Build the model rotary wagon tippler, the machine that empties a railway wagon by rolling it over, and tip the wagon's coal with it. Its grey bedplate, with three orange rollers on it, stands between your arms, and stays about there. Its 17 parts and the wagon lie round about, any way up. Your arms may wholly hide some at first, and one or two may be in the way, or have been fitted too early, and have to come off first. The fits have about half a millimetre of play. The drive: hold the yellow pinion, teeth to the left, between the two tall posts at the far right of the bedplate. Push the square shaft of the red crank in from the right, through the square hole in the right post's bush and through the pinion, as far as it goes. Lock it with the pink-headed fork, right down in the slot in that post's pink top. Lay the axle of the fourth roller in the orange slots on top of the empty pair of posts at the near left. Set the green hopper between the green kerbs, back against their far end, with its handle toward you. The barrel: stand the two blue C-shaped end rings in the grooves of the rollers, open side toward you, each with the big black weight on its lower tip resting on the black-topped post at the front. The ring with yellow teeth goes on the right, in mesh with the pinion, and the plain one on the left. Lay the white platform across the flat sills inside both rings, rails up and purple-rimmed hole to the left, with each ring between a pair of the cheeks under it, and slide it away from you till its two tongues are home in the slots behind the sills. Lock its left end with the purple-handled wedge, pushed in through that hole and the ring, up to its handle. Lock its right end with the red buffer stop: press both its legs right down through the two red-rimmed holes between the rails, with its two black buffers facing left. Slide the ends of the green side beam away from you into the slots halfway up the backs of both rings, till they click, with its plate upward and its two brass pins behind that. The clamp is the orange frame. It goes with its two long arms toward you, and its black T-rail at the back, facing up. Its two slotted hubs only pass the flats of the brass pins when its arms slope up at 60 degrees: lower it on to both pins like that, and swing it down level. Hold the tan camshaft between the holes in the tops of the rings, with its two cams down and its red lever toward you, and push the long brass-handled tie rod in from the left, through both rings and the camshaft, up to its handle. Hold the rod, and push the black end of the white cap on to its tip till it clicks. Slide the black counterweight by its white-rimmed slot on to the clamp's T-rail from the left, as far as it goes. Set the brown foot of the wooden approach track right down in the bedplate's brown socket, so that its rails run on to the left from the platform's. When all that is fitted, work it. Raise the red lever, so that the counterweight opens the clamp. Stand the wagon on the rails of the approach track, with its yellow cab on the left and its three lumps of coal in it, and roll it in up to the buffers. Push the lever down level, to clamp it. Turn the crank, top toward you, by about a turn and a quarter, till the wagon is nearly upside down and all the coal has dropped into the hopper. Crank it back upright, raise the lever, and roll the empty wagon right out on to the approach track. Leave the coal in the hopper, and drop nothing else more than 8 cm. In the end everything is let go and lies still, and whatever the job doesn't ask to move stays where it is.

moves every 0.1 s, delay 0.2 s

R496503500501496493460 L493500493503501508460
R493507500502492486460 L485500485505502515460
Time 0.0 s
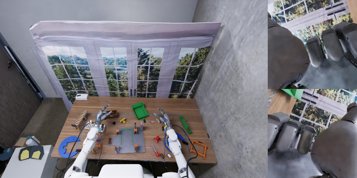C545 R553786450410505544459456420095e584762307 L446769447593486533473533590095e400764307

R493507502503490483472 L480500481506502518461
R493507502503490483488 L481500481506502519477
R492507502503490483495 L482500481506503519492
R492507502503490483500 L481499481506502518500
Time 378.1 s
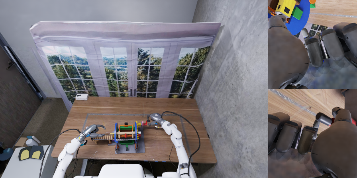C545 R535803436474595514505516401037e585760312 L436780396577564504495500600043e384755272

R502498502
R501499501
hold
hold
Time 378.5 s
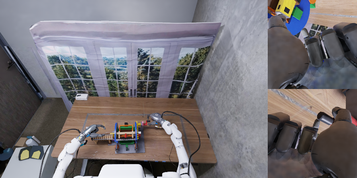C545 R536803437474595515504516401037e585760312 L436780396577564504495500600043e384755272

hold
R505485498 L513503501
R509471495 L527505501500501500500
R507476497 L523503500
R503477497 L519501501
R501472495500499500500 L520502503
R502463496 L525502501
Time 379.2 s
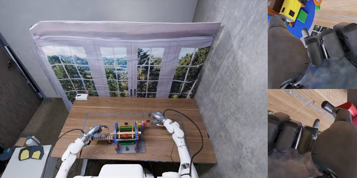C545 R538794436474595515504516401037e588759311 L443782396577564503496500600043e386756272

R497464493503498498462 L515500501
R491465490505496497462 L506499501
R488466488505495497491 L500499502
R493480492503497498500
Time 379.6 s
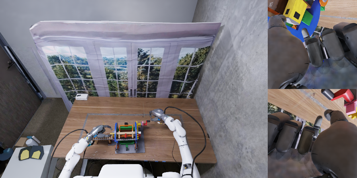C545 R538781434475595517506519402004e590757310 L449783397577564503496500600043e387758273

R490483489504496497500
R485482482505493495500
R480475478507492494500
R488485486505495497500
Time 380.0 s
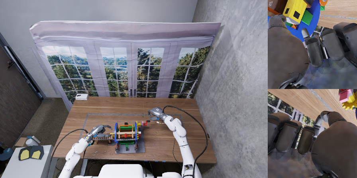C545 R534771429478595521513524404000e592756308 L449783397577564503496500600043e387758273

R486489485505494496500
R482489479507492494500
R478485477508491494500
R479489476508491494500
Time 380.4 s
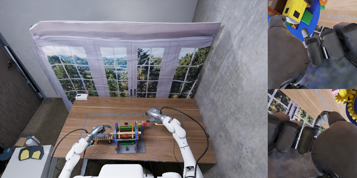C545 R528765423482595527523531408000e594756306 L449783397577564503496500600043e387758273

R477491474509491493500
R479493477507492494500
R478495476507491494500
R477496475509490493500
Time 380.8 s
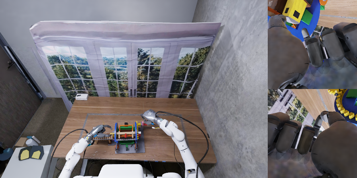C545 R519760414486592536537539416000e595755302 L449783397577564503496500600043e387758273

R479497477507491494500
R479500476507491494500
R476501474508490493500
R478502476506491495500
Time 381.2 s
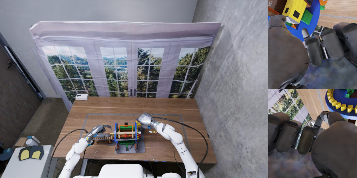C545 R512757405489589545550544426000e596755300 L449783397577564503496500600043e387758273

R478503476507492495500
R476505474509491493500
R477505474507491494500
R479507476506491494500
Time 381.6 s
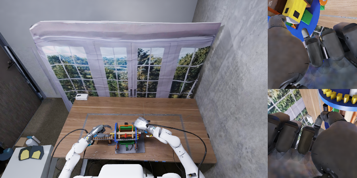C545 R503758397491584554562547437000e597755298 L449783397577564503496500600043e387758273

R477510474508490493500
R478509475507491495500
R479513475506491495500
R478517475507491494500
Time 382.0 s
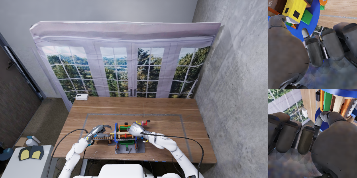C545 R495760388491578562573547451000e597756296 L449783397577564503496500600044e387758273

R478518474506491494500
R481523477505492495500
R484526482504494496500
R486526483502495497500
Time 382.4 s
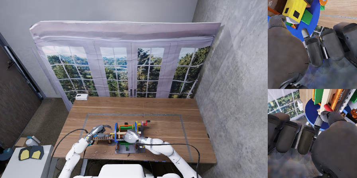C545 R488766380490572569582545464000e596757294 L449783397577564503496500600044e387758273

R488521485502495498500
R492513489501497499500
R496511497
R498510504
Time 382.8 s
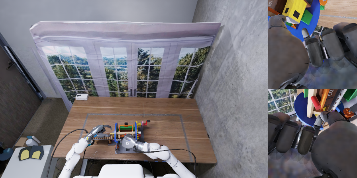C545 R483774375489569572586543472000e594758290 L449783397577564503496500600044e387758273

R499510506
R499507506
R498506504
R498506504
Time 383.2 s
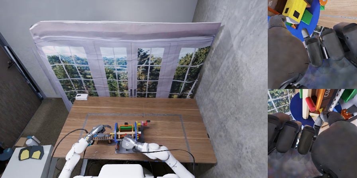C545 R483778376489569572586543472000e594759290 L449783397577564503496500600044e387758273

R498506504
R499506505
R499504503
R499502500
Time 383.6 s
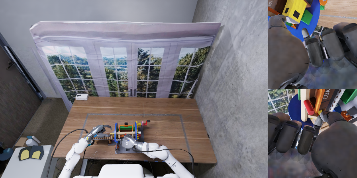C545 R482780378489569572586543472000e593760291 L449783397577564503496500600044e387758273

hold
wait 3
R499500503
R499500507
R500500510
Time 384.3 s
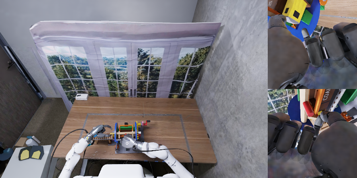C545 R482781379489569572586543472000e593760292 L449783397577564503496500600044e387758273

R500501511
R500499509
R500498507
R500494503
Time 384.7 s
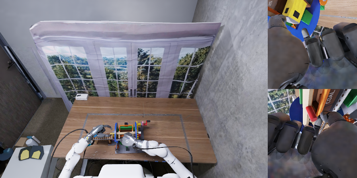C545 R482781382489569572586543472000e592760294 L449783397577564503496500600044e387758273

R500492500
R500489499
R500488500
R500488502
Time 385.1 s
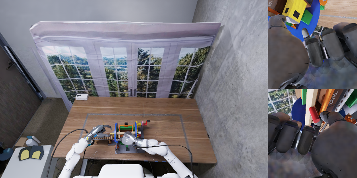C545 R482779383489569571586543472000e591760296 L449783397577564503496500600044e387758273

R500488503
R500488504
R500489504
R500490506
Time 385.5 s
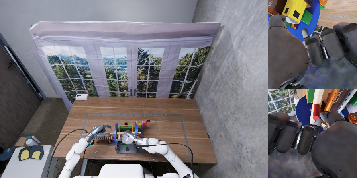C545 R482775383489569571586543472000e591760298 L449783397577564503496500600044e387758273

R500490507
R501492508
R501493509
R501496506
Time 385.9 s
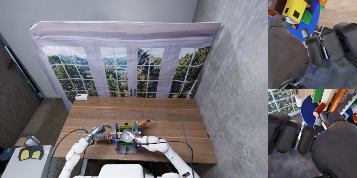C545 R482771385488569571586543472000e591759301 L449783397577564503496500600044e387758273

R500499503
R500501500
hold
hold
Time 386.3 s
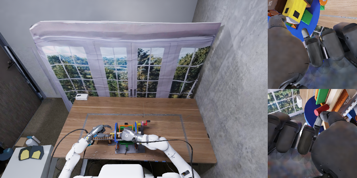C545 R482769387488569572586543472000e591759303 L449783397577564503496500600044e388758273

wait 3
R501491488500500500507 L507506501500501499500
R501482476 L514511501499502499500
R500485481 L512509500
R500483503499500499528 L508505500
R501477520497502498528 L507506500
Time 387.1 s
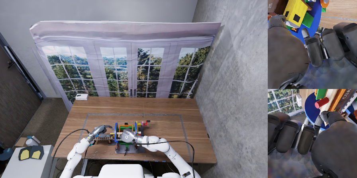C545 R482766382488569571586543472000e591758303 L452785397577563501498501600044e389759274

R499471526498502498516 L509507500
R498478530498503497500 L505504500
R498485534497503497500
R498488536496503497500
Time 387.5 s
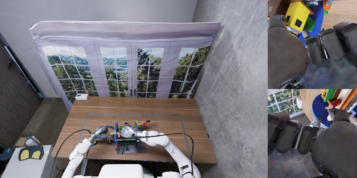C545 R482758388492573568586539468026e589755314 L455787397577563501498501600044e390760275

R499491537496503496500
R498494537496503496500
R498496537495503496500
R498499536495504496500
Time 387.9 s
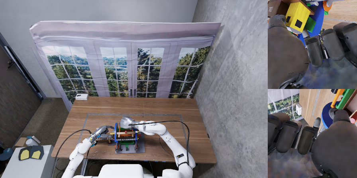C545 R482755403499577564586533461026e584750329 L455788397577563501498501600044e390760275

R499501537496504497500
R498503535495503497500
R499507536495503496500
R499509536495504496500
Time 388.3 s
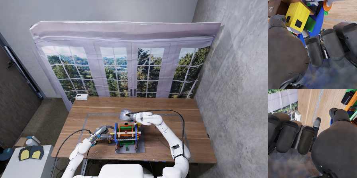C545 R482755417506581558586525455026e578744340 L455788397577563501498501600044e390760275

R499511535496504496500
R499515532496503497500
R499519529496502497500
R500520526496503497500
